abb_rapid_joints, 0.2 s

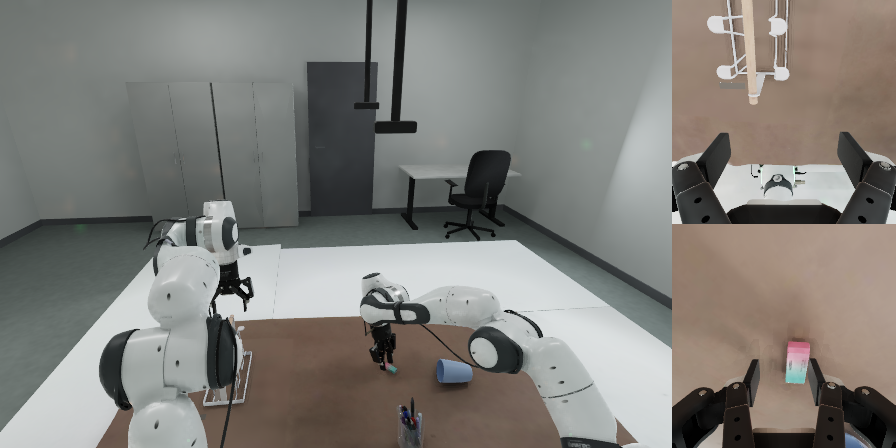R joints 20 46 12 -67 -11 97 -11, 593 -83 27, -23 -16 -96, 71 -70 -5, 49. L joints -4 -2 3 -93 -2 84 0, 513 436 337, -15 -3 -99, 5 -100 3, 88. Camera -411 180 976, 93 -7 -36, -7 -100 0
T_ROB_R: MoveAbsJ [19.6,46.1,12.3,-66.6,-11.4,97.3,-10.8], vmax, fine, tool0;
T_ROB_R: g_MoveTo 48.8;
T_ROB_L: MoveAbsJ [-3.6,-2.3,2.5,-92.7,-2.4,84.1,-0.1], vmax, fine, tool0;
T_ROB_L: g_MoveTo 87.9;

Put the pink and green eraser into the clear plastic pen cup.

T_ROB_R: MoveAbsJ [20.0,47.2,11.7,-63.9,-13.2,96.5,-9.4], vmax, fine, tool0;
T_ROB_R: g_MoveTo 48.5;
T_ROB_L: g_MoveTo 88.0;
